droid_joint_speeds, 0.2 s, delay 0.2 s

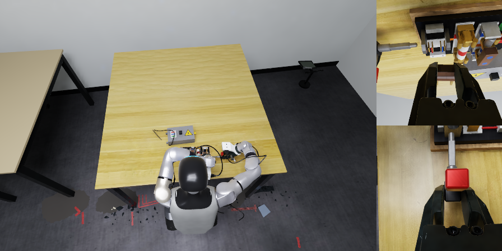R joints -79 -71 99 36 59 -25 69, 281 -190 46, 0 65 -76, 100 -1 -1, 18. L joints -120 9 -98 -3 16 16 -77, 262 -79 93, 54 3 -84, 9 99 9, 20. Camera -199 20 1181, 53 -1 -85, -3 -100 -1

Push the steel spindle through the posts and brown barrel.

[0.00, 0.03, 0.00, 0.06, 0.00, -0.01, 0.05, 0.97, -0.16, -0.15, -0.22, 0.20, -0.30, -0.04, 0.23, 0.91]
